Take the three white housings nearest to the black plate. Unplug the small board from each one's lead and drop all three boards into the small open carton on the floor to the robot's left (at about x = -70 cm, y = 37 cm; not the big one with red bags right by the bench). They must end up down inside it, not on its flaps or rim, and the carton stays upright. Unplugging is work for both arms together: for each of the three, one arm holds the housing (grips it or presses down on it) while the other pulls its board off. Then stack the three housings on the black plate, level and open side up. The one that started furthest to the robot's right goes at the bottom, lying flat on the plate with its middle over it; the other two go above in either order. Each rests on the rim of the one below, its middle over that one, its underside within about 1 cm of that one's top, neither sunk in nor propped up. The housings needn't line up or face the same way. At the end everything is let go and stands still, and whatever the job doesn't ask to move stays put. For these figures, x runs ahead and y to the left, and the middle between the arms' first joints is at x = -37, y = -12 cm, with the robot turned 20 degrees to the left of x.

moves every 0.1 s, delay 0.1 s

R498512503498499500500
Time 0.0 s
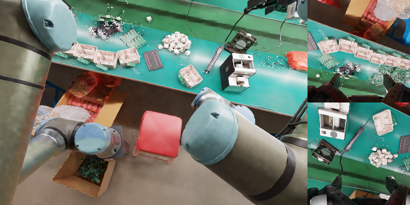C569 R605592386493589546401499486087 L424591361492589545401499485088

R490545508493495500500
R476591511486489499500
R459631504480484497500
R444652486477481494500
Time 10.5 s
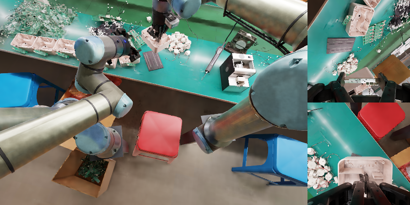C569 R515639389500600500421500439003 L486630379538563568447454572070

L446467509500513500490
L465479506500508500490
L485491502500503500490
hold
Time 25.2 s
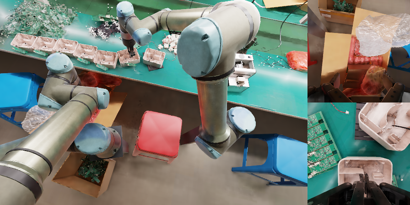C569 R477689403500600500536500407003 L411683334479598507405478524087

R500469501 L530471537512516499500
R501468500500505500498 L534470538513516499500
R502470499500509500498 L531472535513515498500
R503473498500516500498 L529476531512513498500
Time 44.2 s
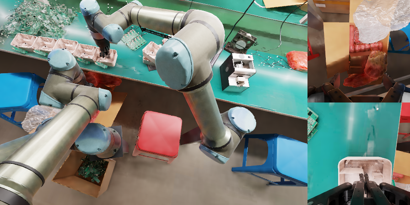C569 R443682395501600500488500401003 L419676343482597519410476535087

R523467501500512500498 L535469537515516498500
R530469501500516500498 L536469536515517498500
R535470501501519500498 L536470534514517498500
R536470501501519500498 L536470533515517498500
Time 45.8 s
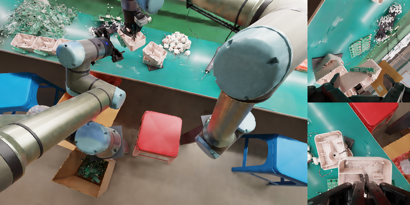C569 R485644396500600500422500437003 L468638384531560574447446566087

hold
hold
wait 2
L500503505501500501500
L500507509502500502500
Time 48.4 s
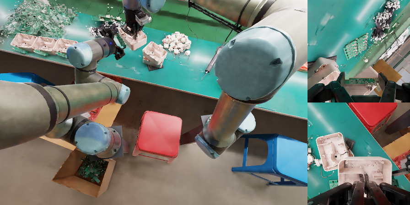C569 R486643396500600499421500439003 L468644392529557577449441563070

L477482483
L475482482
L484488488
L493495494
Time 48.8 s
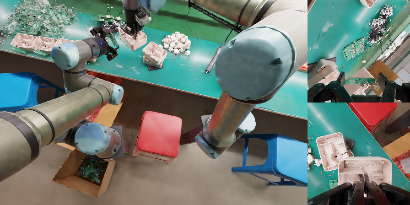C569 R486643396500600499421500439003 L460638386529557577449441563070

hold
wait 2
L496503500499499500490
L486509502498496501490
L471519504495491501490
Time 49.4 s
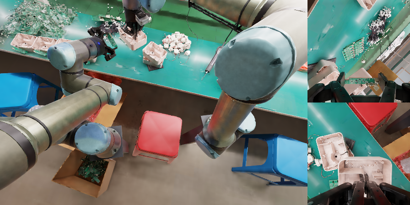C569 R486643396500600499421500439003 L458638385528557577449441563070

L454529505493486501490
L438538502490482501490
L424545498488478501490
L411553489486474501490
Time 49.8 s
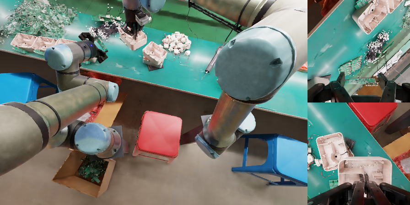C569 R486643396500600499421500439003 L441649386514565575439446558070

L401560478485471500490
L395566463484468500490
L392570448483466498490
L393573430482464497490
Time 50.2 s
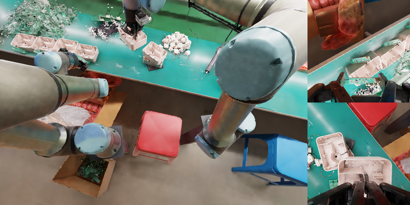C569 R486643396500600499421500439003 L405672377488579560420456541070

L399574412481463496490
L410575395481462495490
L423575381481461494490
L456547421488475496490
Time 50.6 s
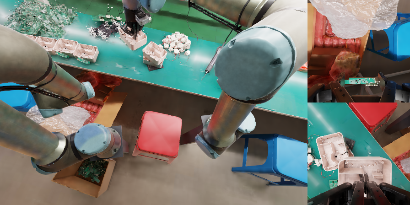C569 R486643396500600499421500439003 L369699343471591529406467508070

L468544416488476495490
L476549399487473493490
L480544410489475494490
L494540412490476494490
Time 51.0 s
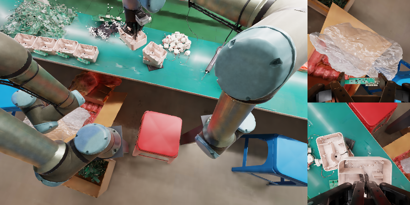C569 R486643396500600499421500439003 L356718308472596503406473480070

L505542402489474493490
L517555368485466489490
L531549380487468489490
L543543393488471489490
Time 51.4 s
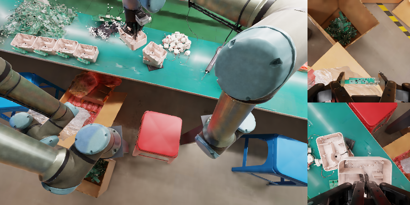C569 R486643396500600499421500439003 L359734270486597480415478452070

L550537407490474490490
L551530423492477491490
L548525439494480492490
L542519454495484493490
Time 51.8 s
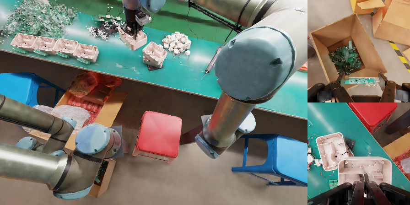C569 R486643396500600499421500439003 L377747237507594467432480429070

L534514467496489495490
L521508481497493497490
L509503492499497499490
L502501498
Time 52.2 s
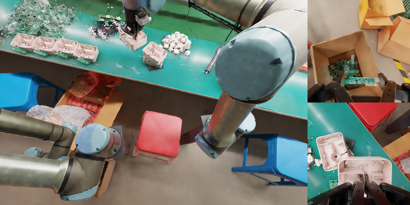C569 R486643396500600499421500439003 L388752226517592465442480421070

hold
hold
hold
L500500500500500500518
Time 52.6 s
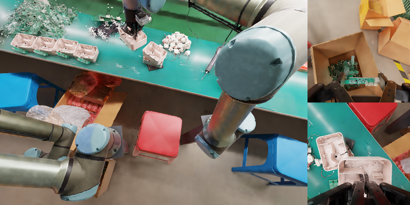C569 R486643396500600499421500439003 L389752225517592465442481421070

L500499500500500500518
L500499500500500500518
L500499500500500500512
hold
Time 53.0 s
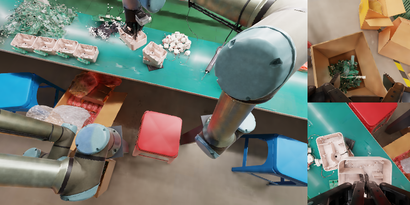C569 R486643396500600499421500439003 L388752225517592465442481421087

hold
hold
hold
hold
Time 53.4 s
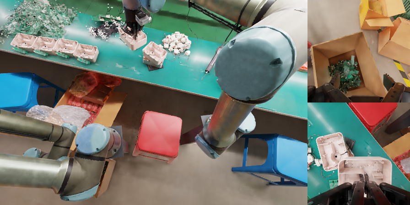C569 R486643396500600499421500439003 L389751225517592465442481421088

R509506502500501500498
R532520507500503500498
R560536510501506500498
R577544508501507500498
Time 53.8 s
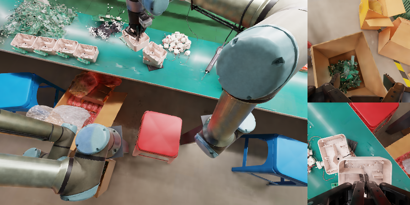C569 R493648397500600499420500440003 L389751225517592465442481421088

R575543502501507500498
R554530499500505500498
R526513499
R506502500
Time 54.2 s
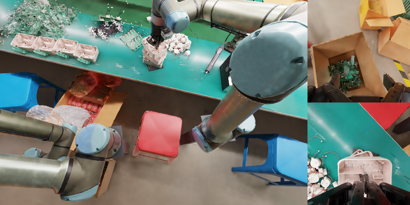C569 R516662398500600500415500447003 L389751225517592465442481421088

hold
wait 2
R500504500
R500509500
R501512500
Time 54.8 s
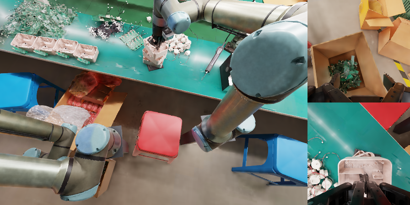C569 R517663398500600500415500447003 L389751225517592465442481421088

R501511500
R500508500
R500505500
R500503500500500500518
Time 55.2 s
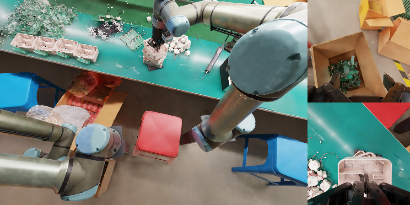C569 R517666398500600500415500447003 L389751225517592465442481421088

R501502500500500500518
R500502500500500500517
R500501500
R500488500
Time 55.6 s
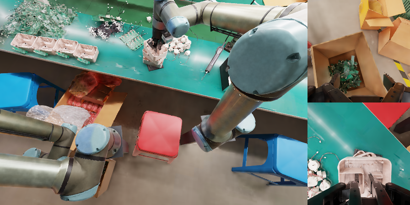C569 R517667398500600500415500447020 L389751225517592465442481421088

R501475500
R500456500
R500446501
R500449501500500500540
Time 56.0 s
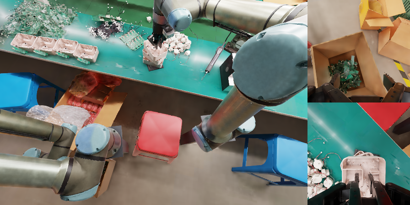C569 R517657398500600500415500447020 L389751225517592465442481421088

R500459501500500500540
R500478500500500500540
R500490500500500500540
R500499500500500500539
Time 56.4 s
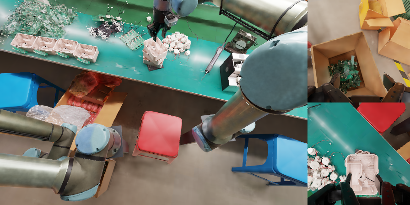C569 R517644398500600500415500447056 L389751225517592465442481421088

R500499501500500500525
R500499501500500500512
hold
hold
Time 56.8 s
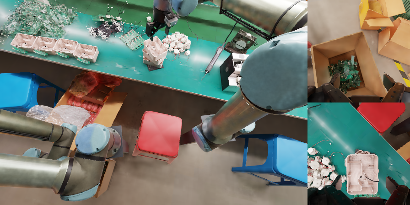C569 R517644398500600500415500447088 L389751225517592465442481421088

hold
hold
hold
hold
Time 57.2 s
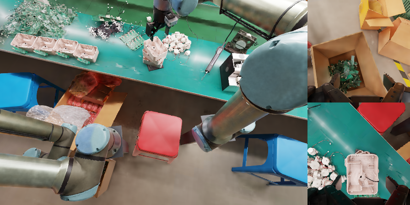C569 R517644398501600500415500447088 L389751225517592465442481421087

hold
hold
hold
hold
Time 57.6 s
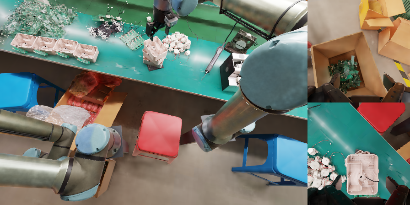C569 R517644398501600500415500447088 L389751225517592465442481421087

hold
hold
hold
hold
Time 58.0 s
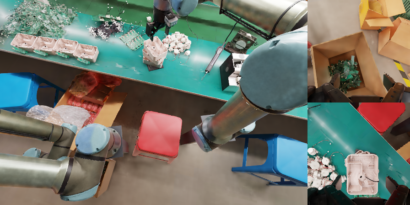C569 R517644398501600499415500447088 L389751225517592465442481421087

done
